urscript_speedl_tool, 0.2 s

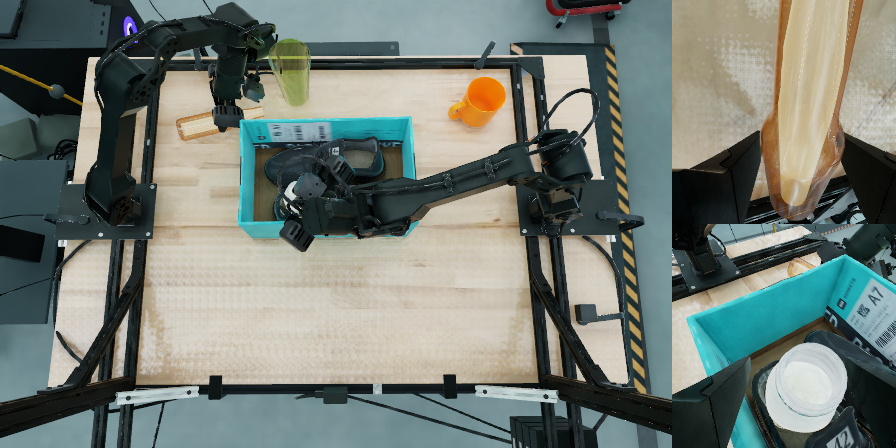R -82 815 243, -69 59 43, 53 0 85, 66. L -269 950 463, -33 86 -39, 22 -33 -92, 52. Camera 981, 0 98 22, 100 0 0

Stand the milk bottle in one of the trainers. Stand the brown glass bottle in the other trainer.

speedl(in_tool([0.023, 0.004, -0.065, -0.01, -0.02, -0.01]), a=5) # right
rq_move(43) # right
speedl(in_tool([0.000, 0.000, 0.000, 0.00, 0.00, 0.00]), a=5) # left
rq_move(218) # left
